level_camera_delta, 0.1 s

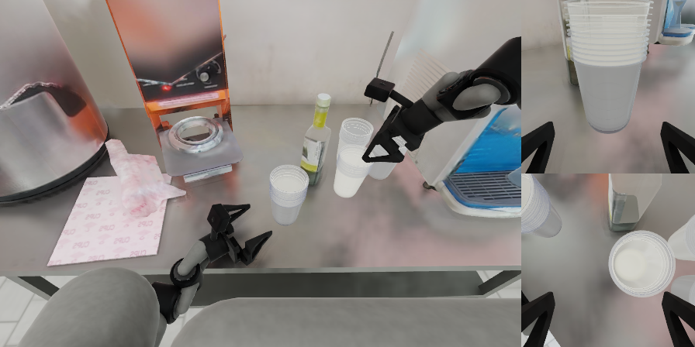R 248 359 427, -40 87 28, 58 1 81, 89. L -9 515 340, 82 0 57, 57 0 -82, 88. Base. Camera 575, 0 72 69, 100 0 0

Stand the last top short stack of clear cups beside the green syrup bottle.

R500499501500500500501 L500499500500500500502
